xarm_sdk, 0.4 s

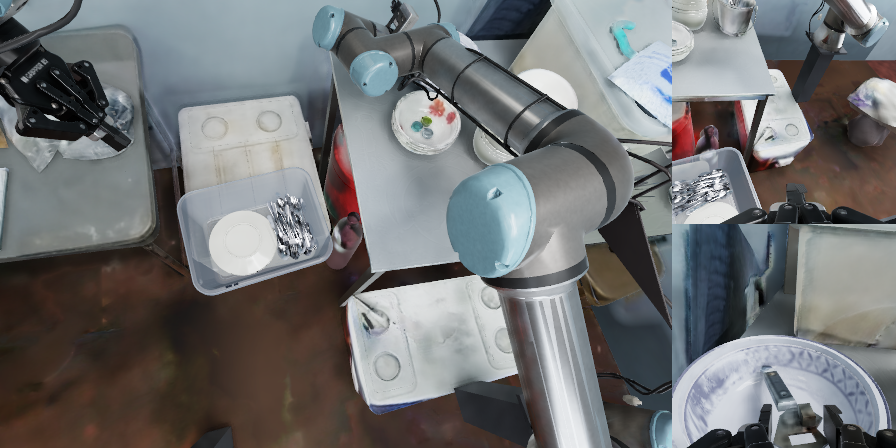R 830 -352 73, 7 -89 -46, -99 -11 7, 44. L 561 264 284, -41 -53 -74, -90 33 26, 0. Camera 259 88 701, 31 -18 -93, -22 -97 11
right.set_servo_cartesian([830.5, -352.2, 73.0, 171.3, -62.6, -75.8])
right.set_gripper_position(428)
left.set_servo_cartesian([561.3, 263.9, 283.9, 160.3, -38.1, -97.9])
left.set_gripper_position(2)

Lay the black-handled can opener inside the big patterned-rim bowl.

right.set_servo_cartesian([830.1, -352.4, 71.8, 171.0, -62.6, -75.6])
right.set_gripper_position(557)
left.set_servo_cartesian([561.3, 264.0, 284.0, 160.3, -38.1, -97.8])
left.set_gripper_position(0)
